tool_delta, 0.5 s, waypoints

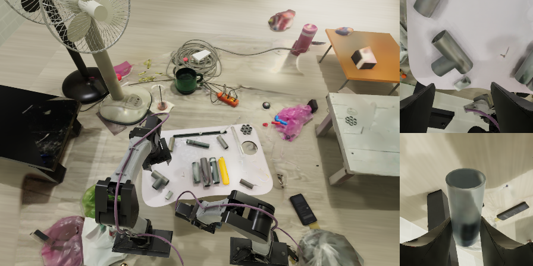R 93 1037 203, 19 96 18, 35 -24 91, 32. L -154 865 402, -1 98 18, 93 -6 37, 70. Camera 985, 2 84 55, 100 -2 0

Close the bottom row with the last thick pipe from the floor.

R584539388516523541468 L507421486504498485501
